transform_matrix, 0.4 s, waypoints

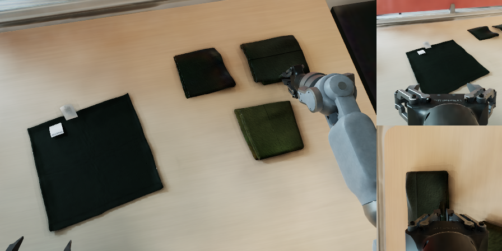R 671 -324 22, 65 3 -76, -76 -4 -65, 12. L 295 343 166, 77 -21 -60, -26 -97 1, 102. Camera 109 75 1003, 42 -8 -90, -19 -98 0
right matrix: 0.054 -0.757 0.651 0.671 -0.999 -0.045 0.030 -0.324 0.006 -0.652 -0.758 0.022; gripper: 0.012
left matrix: 0.584 -0.258 0.770 0.295 -0.148 -0.966 -0.211 0.343 0.798 0.009 -0.602 0.166; gripper: 0.102

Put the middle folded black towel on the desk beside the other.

right matrix: 0.049 -0.764 0.643 0.669 -0.999 -0.038 0.030 -0.324 0.002 -0.644 -0.765 0.023; gripper: 0.026
